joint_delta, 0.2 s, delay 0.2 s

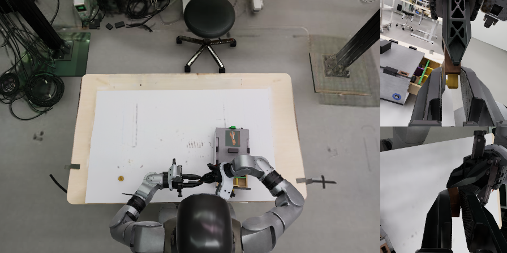R joints -38 -51 42 -5 -13 -49 55, 173 -22 153, -21 73 -66, 24 69 68, 9. L joints -13 37 -39 9 -45 -11 -63, 173 -6 145, 2 -100 5, -94 0 34, 15. Camera 65 38 1115, 31 -1 -95, -1 -100 1

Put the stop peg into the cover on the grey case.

R500500501500500500500491 L503505503502497497494515
